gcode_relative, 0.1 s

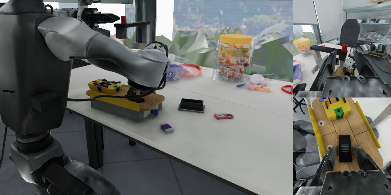R 241 -115 65, 13 62 -77, 98 -22 -1, 43. L 240 -30 302, 38 -93 1, -93 -38 2, 41. Camera -289 -607 359, 71 59 -38, 64 -77 0

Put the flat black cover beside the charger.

T1 G91 G1 X0.1 Y0.3 Z-0.3 A0.0 B0.1 C-0.1 S0.0
T2 G91 G1 X0.0 Y0.0 Z0.0 A0.0 B0.0 C0.0 S42.2
